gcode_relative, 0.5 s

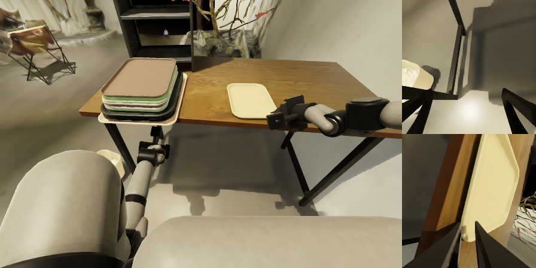R 510 -199 19, 70 35 -62, 57 24 78, 17. L 584 279 -254, 73 14 -67, 1 -98 -19, 89. Base. Camera 63 59 375, 70 0 -71, 0 -100 1

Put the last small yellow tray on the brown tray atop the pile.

T1 G91 G1 X3.7 Y0.3 Z-6.4 A0.2 B0.1 C-0.3 S0.0
